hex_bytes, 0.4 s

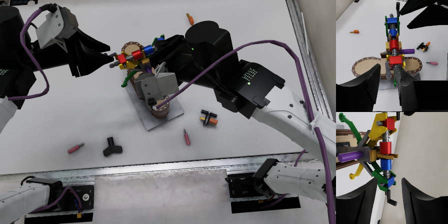R -27 518 333, -77 45 45, -22 -85 47, 41. L -152 513 332, 91 20 37, 38 -1 -92, 29. Camera 804, -1 94 33, 100 1 0

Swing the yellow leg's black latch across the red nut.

80080080080080080085B7F07F88117F77F47F1C76
